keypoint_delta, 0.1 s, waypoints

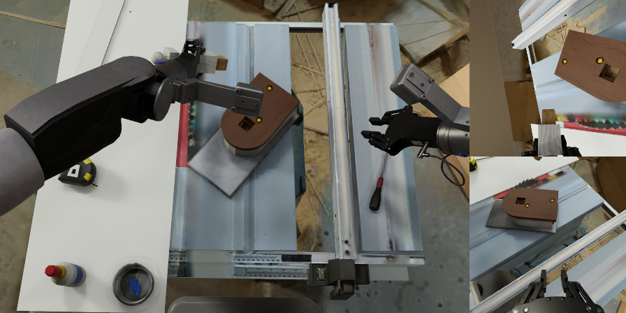R 248 754 313, -55 75 37, 56 0 83, 22. L -67 741 442, 23 73 64, -19 68 -71, 34. Camera 909, 0 95 33, 100 0 0

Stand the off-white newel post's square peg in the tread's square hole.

R500500499497501498502501505 L512500481513473528513520472
